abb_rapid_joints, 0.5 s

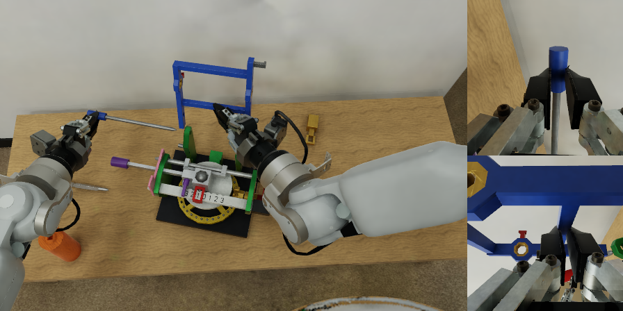R joints 39 65 -106 105 -143 29 -49, 572 50 452, 82 52 -23, -29 3 -96, 10. L joints 45 -41 -12 -96 -139 -1 -24, 611 307 375, 85 -23 -47, 46 -13 88, 16. Camera 129 45 1214, 41 -3 -91, -6 -100 0
T_ROB_R: MoveAbsJ [39.2,64.9,-105.5,105.5,-143.5,29.1,-49.3], vmax, fine, tool0;
T_ROB_R: g_MoveTo 10.0;
T_ROB_L: MoveAbsJ [44.9,-40.9,-12.2,-96.0,-138.6,-0.9,-23.9], vmax, fine, tool0;
T_ROB_L: g_MoveTo 15.6;

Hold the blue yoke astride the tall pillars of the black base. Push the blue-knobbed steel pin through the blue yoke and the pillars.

T_ROB_R: MoveAbsJ [40.1,66.9,-107.8,104.8,-141.8,28.3,-50.5], vmax, fine, tool0;
T_ROB_R: g_MoveTo 0.0;
T_ROB_L: MoveAbsJ [45.8,-41.4,-12.4,-96.1,-137.9,-1.0,-22.1], vmax, fine, tool0;
T_ROB_L: g_MoveTo 0.0;
